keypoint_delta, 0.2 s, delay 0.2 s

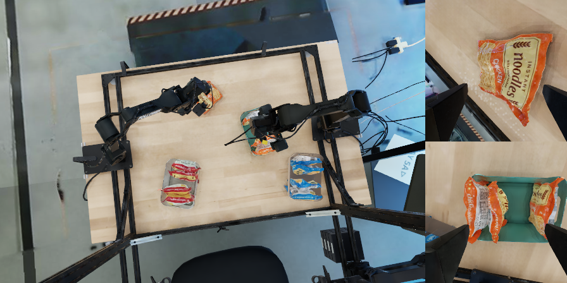R 218 1252 225, -9 100 -4, -36 0 93, 79. L -51 1361 398, 40 86 32, -67 51 -54, 79. Camera 1448, 0 99 15, 100 0 0

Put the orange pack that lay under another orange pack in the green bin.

R500500500502500496498500504 L496517504496503497504499499
